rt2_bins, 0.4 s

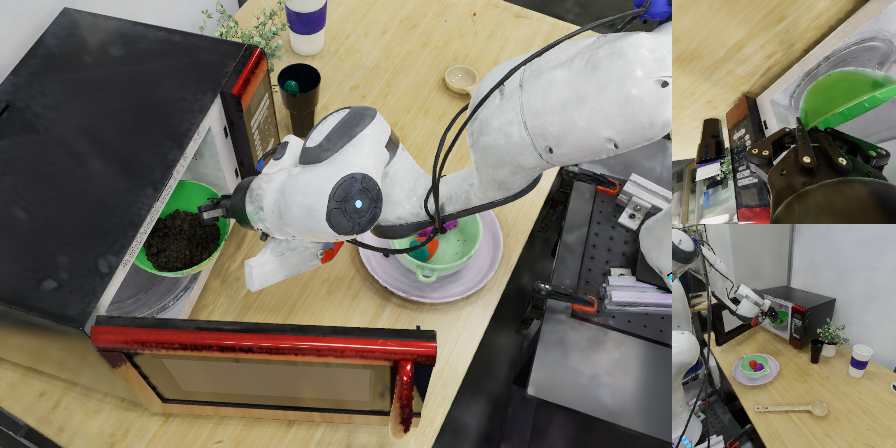R 700 259 155, 71 -22 -67, 54 78 32, 5. Camera 339 714 972, 19 -50 -84, -94 -35 0

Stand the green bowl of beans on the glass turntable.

0 152 134 122 128 128 121 255
